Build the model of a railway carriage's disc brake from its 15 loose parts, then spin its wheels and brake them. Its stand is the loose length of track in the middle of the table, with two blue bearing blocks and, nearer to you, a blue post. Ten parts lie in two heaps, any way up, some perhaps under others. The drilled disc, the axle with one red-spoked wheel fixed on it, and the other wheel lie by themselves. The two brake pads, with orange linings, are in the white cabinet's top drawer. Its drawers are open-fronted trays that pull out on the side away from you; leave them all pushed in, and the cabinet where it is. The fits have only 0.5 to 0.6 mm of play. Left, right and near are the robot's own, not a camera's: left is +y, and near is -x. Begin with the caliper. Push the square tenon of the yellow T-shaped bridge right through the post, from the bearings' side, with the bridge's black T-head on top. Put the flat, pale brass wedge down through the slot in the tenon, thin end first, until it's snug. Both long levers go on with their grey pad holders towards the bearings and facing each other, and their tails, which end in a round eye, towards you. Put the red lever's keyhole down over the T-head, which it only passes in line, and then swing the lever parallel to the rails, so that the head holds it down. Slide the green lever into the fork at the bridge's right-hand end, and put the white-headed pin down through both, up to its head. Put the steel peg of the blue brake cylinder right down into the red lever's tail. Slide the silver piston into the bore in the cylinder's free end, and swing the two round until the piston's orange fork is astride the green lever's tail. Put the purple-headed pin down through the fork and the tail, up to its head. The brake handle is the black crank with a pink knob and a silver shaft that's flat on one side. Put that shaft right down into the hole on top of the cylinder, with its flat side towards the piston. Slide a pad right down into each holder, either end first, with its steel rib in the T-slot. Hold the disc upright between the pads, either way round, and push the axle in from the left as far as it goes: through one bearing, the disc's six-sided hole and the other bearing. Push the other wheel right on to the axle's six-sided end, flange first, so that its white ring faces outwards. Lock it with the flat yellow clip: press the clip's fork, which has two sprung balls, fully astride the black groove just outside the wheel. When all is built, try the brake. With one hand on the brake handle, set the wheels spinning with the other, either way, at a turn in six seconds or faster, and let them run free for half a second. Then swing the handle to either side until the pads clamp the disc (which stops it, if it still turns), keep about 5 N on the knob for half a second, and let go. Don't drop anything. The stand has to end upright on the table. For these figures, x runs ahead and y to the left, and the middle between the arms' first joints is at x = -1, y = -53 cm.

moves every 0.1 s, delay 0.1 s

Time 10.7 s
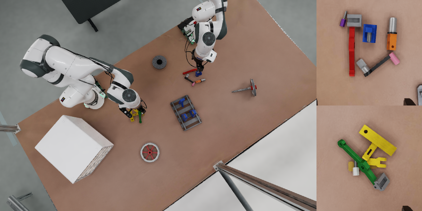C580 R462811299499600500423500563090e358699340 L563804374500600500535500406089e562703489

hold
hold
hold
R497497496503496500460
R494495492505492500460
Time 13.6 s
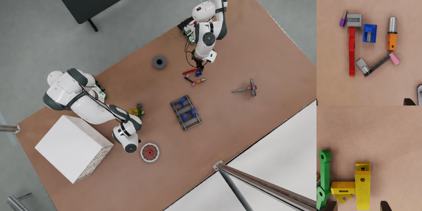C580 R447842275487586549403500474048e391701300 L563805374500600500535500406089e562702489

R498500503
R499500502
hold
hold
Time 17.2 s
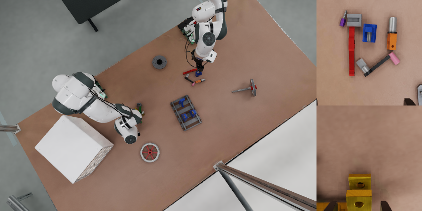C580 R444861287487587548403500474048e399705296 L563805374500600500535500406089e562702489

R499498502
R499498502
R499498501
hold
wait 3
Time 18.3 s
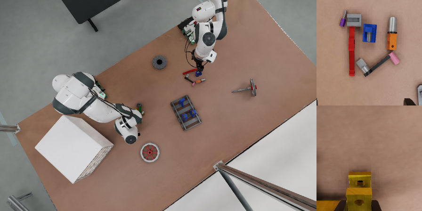C580 R444861287487586548403500474025e399705296 L563805374500600500535500406089e562702489

R500500500500500500476
R500500500500500500476
R500500500500500500476
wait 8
R500497500 L499498496498497503460
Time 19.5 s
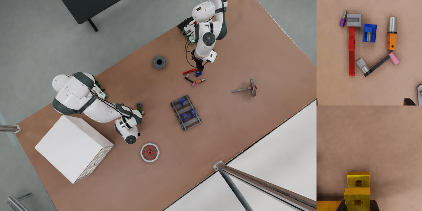C580 R444861287487586548403500474025e399705296 L563805374500600500535500406089e562702489

R500494500 L497497493497494506460
R500483500 L493493484493487514460
R500472500 L489489476491481521474
R507457503501499495490 L487486468490475529491
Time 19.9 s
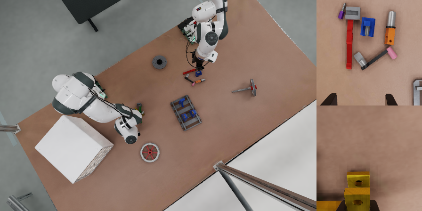C580 R445858287487586550404501474025e396704298 L561801369486599493546500411046e564702488

R513445505501498491490 L485485464490471535500
R527438512503496482490 L484485461492469540500
R538436519506494474490 L483486460494470542500
R549440526507491467490 L483486460497472543500
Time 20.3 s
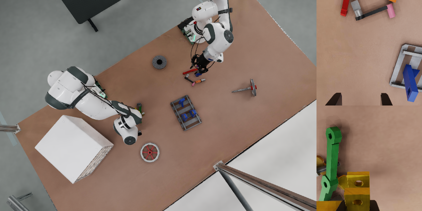C580 R455842291501584555407520471025e389700304 L556795356453585475567516428045e569700484

R553446531506490464490 L483486459499473544500
R556451533505490462490 L484485458502476546500
R556453534504490461490 L484484457504478547500
R556454534503490460490 L484482457506482548500
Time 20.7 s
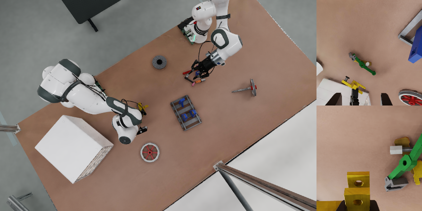C580 R474826300528572563427558466025e384698310 L551789345427555460568550446045e577697474

R556453533502491460490 L484480454507485549500
R557453532501493460490 L485481456507489546500
R559452531500494460490 L487483458507492543500
R560451530498495459490 L490488466506494533500
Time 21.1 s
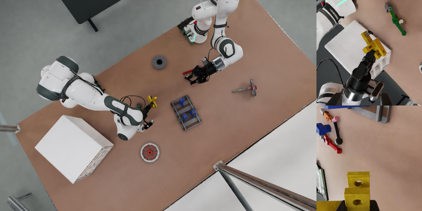C580 R493812310552552568462585464025e383698312 L547784334414520453543579456045e585697459

R561451530498496459490 L493491473505496525500
R562453530497498460490 L495493483503497515500
R563456529497499460490 L497493491501498508500
R559464526497500464490 L498493496501498505500
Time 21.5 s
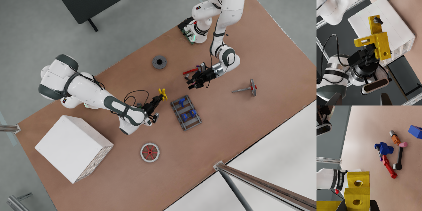C580 R511794320569526568504592462025e385698313 L546783329412509453531586459045e589698450

R556471523497501468490 L498493498501498503500
R544482517498501477490 L498493499501498503500
R535490512499501483490 L498494499501498503500
R522498506500501491490 L498495500
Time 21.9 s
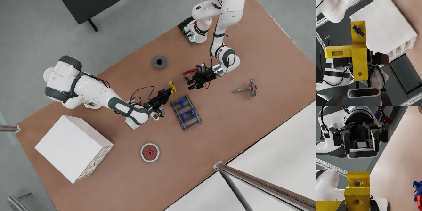C580 R522787326573509567526588460025e390699312 L546782328413508452530586459045e589699449

R514502503500501496490 L499497501
R508505501 L499498502
R505505502 L500499503
R504505502 L500499503
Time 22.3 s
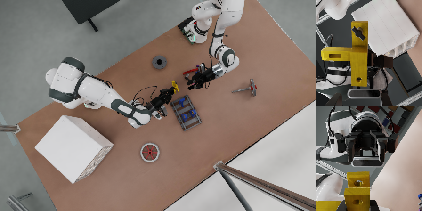C580 R525786326574506567530586459025e392700311 L546782327413507451529587460045e589699449

R504505502 L500499503
R503505502 L500499503
R503505501 L500499503
R503504500 L500499503
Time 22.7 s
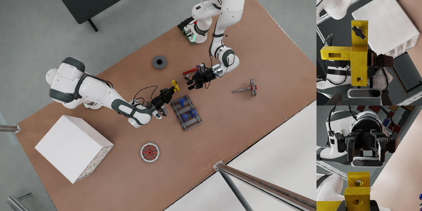C580 R525787327574506567529587460025e393700310 L546782328413507451529587460045e589699449

R502503499 L500499502
R501501498 L500498502
hold
hold
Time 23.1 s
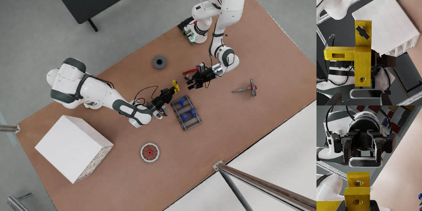C580 R526787327574506567529587460025e394701310 L546782328413507451529587460045e589698450

hold
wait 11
L498501497
L495502495
L487502491
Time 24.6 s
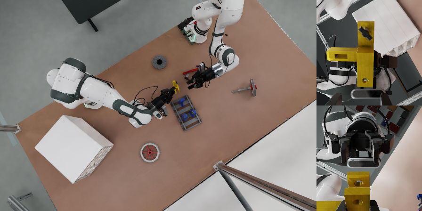C580 R526787326574506567529587460025e394700310 L546781328413506451529587460045e588698450

L479503487499500499500
L471505482
L466505478499501497500
L467506477499501497500
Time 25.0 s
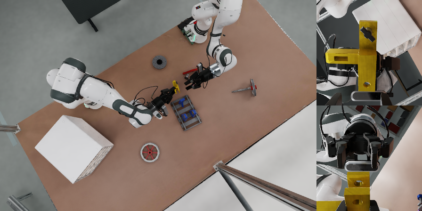C580 R526787326574506567529587459025e394700310 L540781326414507450530587460045e587698450

L470507476
L477508478
R499501501 L482509480
R499501501 L487509483
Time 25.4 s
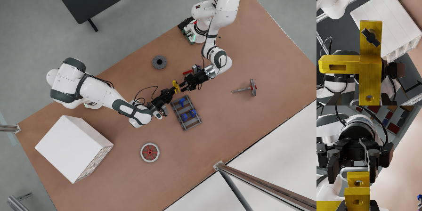C580 R526787326574506567529587459025e393700310 L533781323414508450531587461045e586699448

L489508485
L492508487
L493507488
L495507489
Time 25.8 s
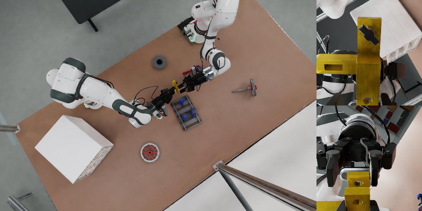C580 R526787327574506567529587459025e393700310 L531781322413508450530587461045e586699446

L495506490
L495506490
L495506490
L495506491
L497505493
